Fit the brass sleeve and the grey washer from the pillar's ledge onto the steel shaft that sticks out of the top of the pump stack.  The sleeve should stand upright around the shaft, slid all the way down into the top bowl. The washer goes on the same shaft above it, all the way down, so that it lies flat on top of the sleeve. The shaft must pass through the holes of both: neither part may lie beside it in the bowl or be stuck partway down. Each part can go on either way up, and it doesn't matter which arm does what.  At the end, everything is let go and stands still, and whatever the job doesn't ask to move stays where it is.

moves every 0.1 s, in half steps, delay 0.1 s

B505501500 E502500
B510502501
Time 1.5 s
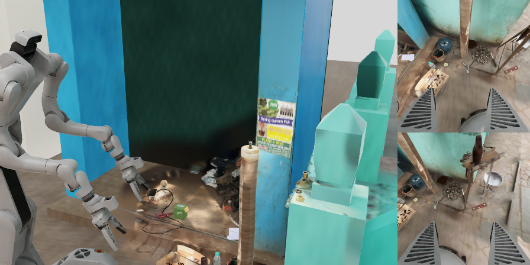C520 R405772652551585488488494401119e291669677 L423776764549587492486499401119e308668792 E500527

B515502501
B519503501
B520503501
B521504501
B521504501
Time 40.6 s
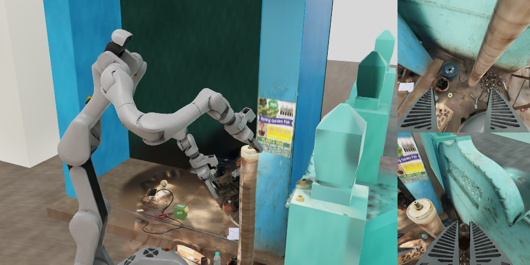C520 R563677693561571535556493417022e454633621 L524776771549587494491499400119e407668793 E500527

R489486656502486498500
R490490642502488498500e548496562
R490492628502490500500e541490554
R504488598
R500498586
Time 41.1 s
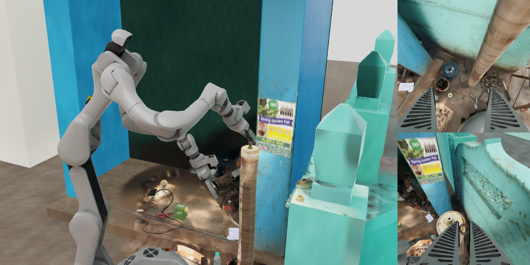C520 R561677727558571541563493422022e465635637 L524776771549587494491499400119e407668793 E500527

R496512563
R496518543e507498509
R500518520e504494496
R507506507
R508498501
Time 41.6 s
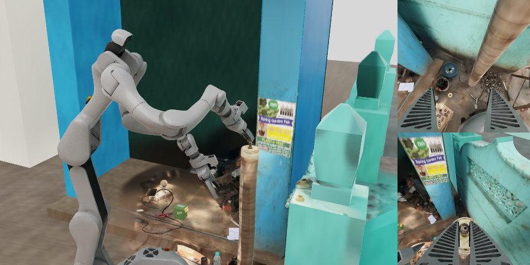C520 R559682736557571542564494423022e467636642 L524776771549587494491499400119e407668793 E500527

R506498499
R504496500
R504496500
R504496502
R504496502
R504494502
R504494502
R504496502
R504496502
R504494502
R504494502
R504496502
R504496502
R504494502
R504494502
R504496502
R504496502
R504494502
R504494502
R504496502
R504496502
R504494502
R504494502
R504496502
R506498501
R506502503
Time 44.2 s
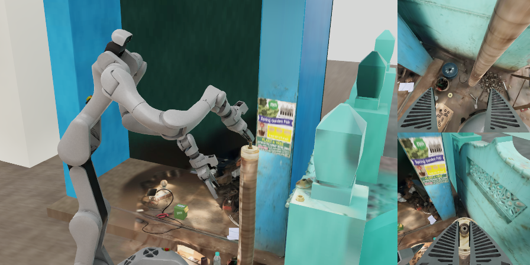C520 R559683736557571542563494423022e467636642 L524776771549587494491499400119e407668793 E500527

R506504503
R504506504
R502506504
R500508502
R500506502
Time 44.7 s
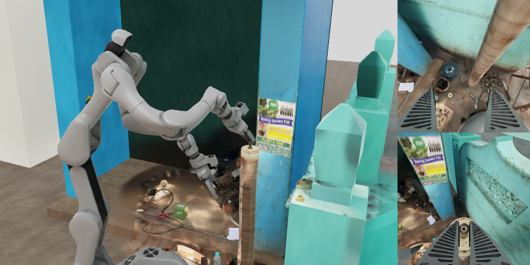C520 R560684736558570542563494423022e466636642 L524776771549587494491499400119e407668793 E500527

hold
Re503494494
Re503492494
R504492502
R504492502
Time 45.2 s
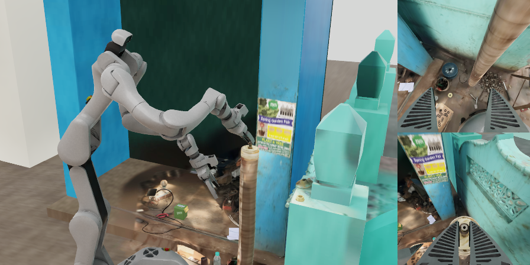C520 R560685736557571542563494423022e466636641 L524776771549587494491499400119e407668793 E500527

R502494502
R502496502
R502496502
R502496502
R502496502
R502496502
R502496502
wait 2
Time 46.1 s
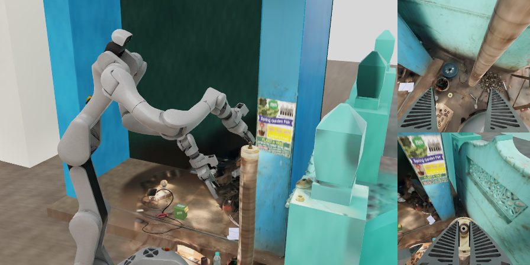C520 R560685736558570541563494423022e466635641 L524776771549587494491499400119e407668793 E500527

hold
R500506502
R498512502
R500518500
R500524500
R500522498
R500516498
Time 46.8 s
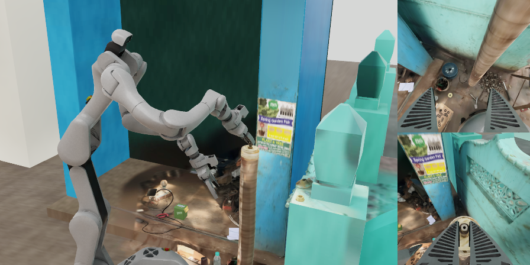C520 R560688736558570542563494423022e466636641 L524776771549587494491499400119e407668793 E500527

R500510498
R500508498
R500506498
R500506498
R500504498
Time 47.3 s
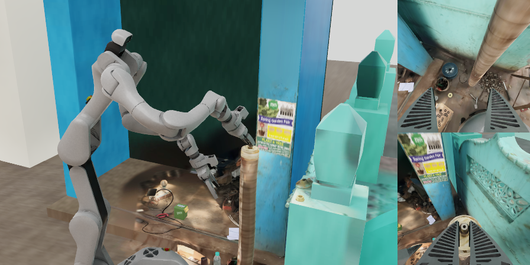C520 R560689736558570542563494423022e465637641 L524776771549587494491499400119e407668793 E500527

R500504498
hold
hold
hold
hold
R500500500500500500517
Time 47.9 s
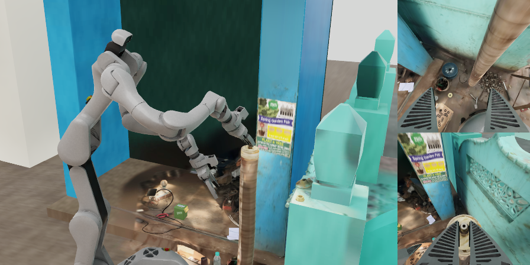C520 R560689736558570542563494423022e465637641 L524776771549587494491499400119e407668793 E500527

R500500500500500500517
R500500500500500500511
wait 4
R500492500
R500486500
R494466497
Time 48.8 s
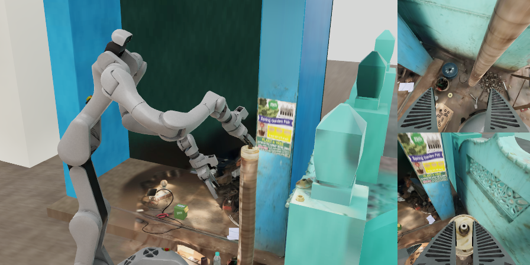C520 R560689736558570542563494423037e465637641 L524776771549587494491499400119e407668793 E500527

R489446491
R482440480
R473444472
R471460471
R473472474
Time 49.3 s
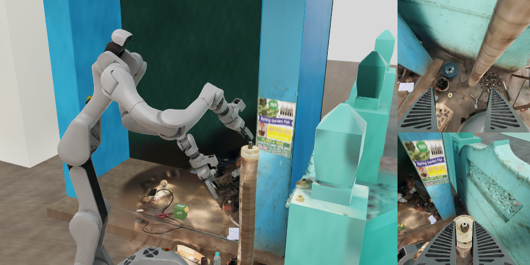C520 R555677732558570542563494423037e465634637 L524776771549587494491499400119e407668793 E500527

R478488482
R485494487e495486474
R491498493e498486480
R504490496
R504492500
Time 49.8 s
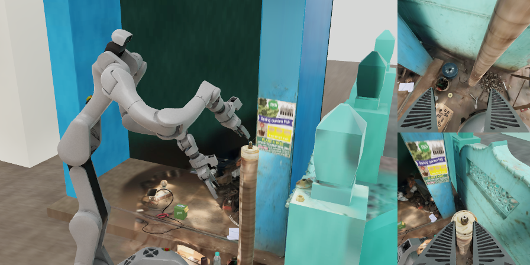C520 R551675729557571541563494423037e464632632 L524776771549587494491499400119e407668793 E500527

R500494502
R500494502
R500494502
R500494502
R500496502
R502496500
hold
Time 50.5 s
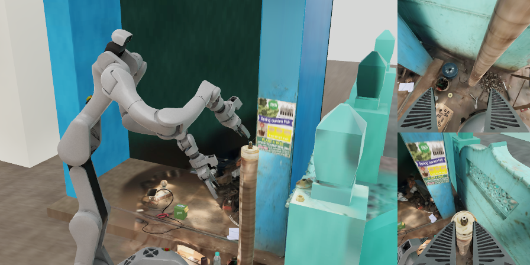C520 R551675729558570541563494423037e464632632 L524776771549587494491499400119e407668793 E500527

hold
hold
hold
hold
hold
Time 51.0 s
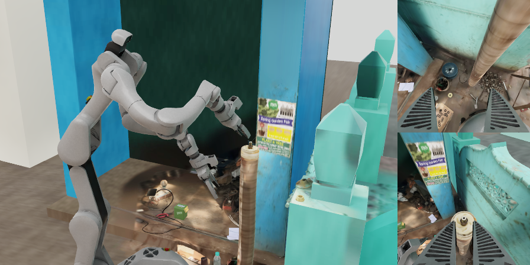C520 R552674729558570542563494423037e464632632 L524776771549587494491499400119e407668793 E500527

hold
hold
hold
hold
hold
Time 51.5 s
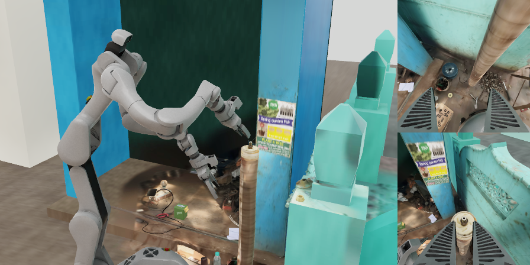C520 R552674729558570542563494423037e464632632 L524776771549587494491499400119e407668793 E500527

done
